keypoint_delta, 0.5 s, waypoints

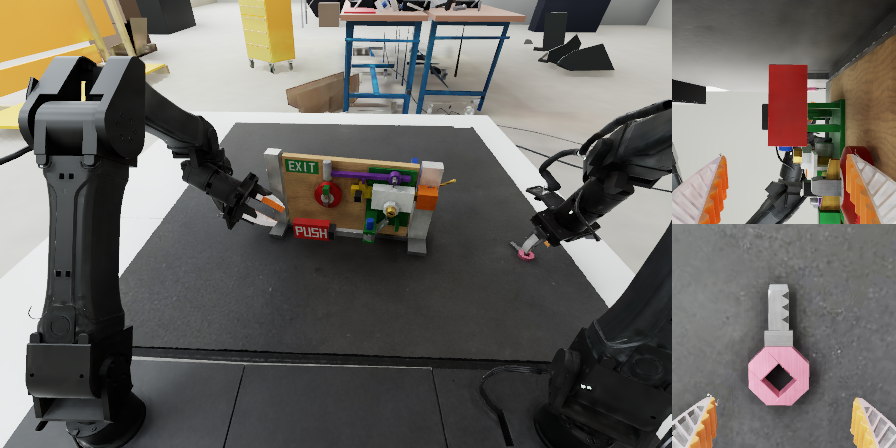R 431 441 455, -8 97 25, 94 -1 33, 55. L -131 395 500, 87 47 -17, 19 1 98, 46. Camera 487, 0 65 76, 100 0 0

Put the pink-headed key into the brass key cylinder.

R495531504503499504494499501 L500500500501500505499500496
